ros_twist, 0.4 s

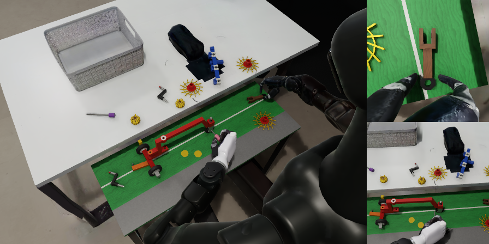R 516 -347 -112, 6 31 -95, 99 -16 1, 32, tips 1 86 168, -1 136 184, -14 93 121, -32 100 124, -51 106 119. L 381 -10 -19, 89 -4 -45, -4 -100 0, 13, tips -3 104 161, -4 143 167, 12 111 112, 28 109 113, 48 110 110. Camera -14 345 882, 48 -26 -84, -47 -88 0

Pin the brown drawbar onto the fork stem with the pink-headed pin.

right_twist: {linear: {x: 0.001, y: 0.007, z: -0.023}, angular: {x: 0.00, y: 0.00, z: 0.00}}
right_gripper: {position: 0.035}
right_thumb: {thumb_x: 0.000, thumb_y: 0.000, thumb_z: 0.000}
right_index: {index_x: 0.000, index_y: 0.000, index_z: 0.000}
right_middle: {middle_x: 0.000, middle_y: 0.000, middle_z: 0.000}
right_ring: {ring_x: 0.000, ring_y: 0.000, ring_z: 0.000}
right_little: {little_x: 0.000, little_y: 0.000, little_z: 0.000}
left_twist: {linear: {x: 0.000, y: 0.000, z: 0.000}, angular: {x: 0.00, y: 0.00, z: 0.00}}
left_gripper: {position: 0.000}
left_thumb: {thumb_x: 0.000, thumb_y: 0.000, thumb_z: 0.000}
left_index: {index_x: 0.000, index_y: 0.000, index_z: 0.000}
left_middle: {middle_x: 0.000, middle_y: 0.000, middle_z: 0.000}
left_ring: {ring_x: 0.000, ring_y: 0.000, ring_z: 0.000}
left_little: {little_x: 0.000, little_y: 0.000, little_z: 0.000}
